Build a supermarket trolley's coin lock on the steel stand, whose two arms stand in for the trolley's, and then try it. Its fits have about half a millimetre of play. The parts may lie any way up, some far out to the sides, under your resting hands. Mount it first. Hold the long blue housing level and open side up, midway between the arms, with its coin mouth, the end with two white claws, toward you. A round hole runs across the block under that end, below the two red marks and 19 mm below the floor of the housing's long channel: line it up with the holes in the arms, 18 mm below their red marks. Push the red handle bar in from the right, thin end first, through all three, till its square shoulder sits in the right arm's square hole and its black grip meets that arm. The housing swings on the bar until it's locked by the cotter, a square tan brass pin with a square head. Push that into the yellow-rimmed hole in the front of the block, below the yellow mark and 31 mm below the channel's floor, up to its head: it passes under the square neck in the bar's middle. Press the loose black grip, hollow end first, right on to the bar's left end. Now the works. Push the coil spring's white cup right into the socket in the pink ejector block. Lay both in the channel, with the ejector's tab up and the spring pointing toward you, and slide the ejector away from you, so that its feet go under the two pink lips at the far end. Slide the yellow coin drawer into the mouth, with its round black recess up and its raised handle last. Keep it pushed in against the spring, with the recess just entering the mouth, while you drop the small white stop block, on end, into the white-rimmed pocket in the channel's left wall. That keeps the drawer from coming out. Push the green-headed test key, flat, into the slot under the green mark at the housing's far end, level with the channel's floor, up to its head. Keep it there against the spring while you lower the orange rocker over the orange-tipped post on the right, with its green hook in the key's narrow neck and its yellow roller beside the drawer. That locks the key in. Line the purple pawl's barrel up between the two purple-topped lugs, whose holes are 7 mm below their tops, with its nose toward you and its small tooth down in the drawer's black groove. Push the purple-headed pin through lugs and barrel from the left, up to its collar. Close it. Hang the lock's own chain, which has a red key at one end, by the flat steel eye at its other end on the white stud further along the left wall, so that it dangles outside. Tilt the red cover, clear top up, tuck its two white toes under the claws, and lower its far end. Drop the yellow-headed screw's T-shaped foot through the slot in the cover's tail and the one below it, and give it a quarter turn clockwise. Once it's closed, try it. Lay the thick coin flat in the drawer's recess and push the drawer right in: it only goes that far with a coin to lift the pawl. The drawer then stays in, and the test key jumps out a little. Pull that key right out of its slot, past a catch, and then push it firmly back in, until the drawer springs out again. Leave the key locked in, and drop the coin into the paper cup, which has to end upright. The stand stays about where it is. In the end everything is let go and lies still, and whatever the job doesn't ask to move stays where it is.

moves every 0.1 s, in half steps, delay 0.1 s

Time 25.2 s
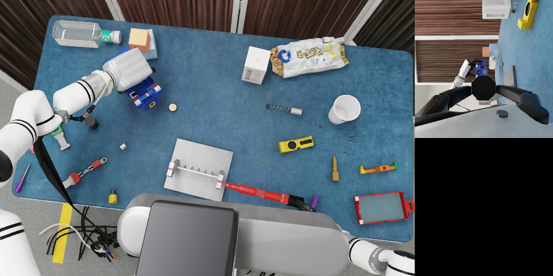C578 R560749263441500581499600500028e607643214 L456742342490599509581503558078e412648269

L536484476504518502490
L545490465504522502490
L562490455504528502490
L559492453504528502490
L557492454504528502490
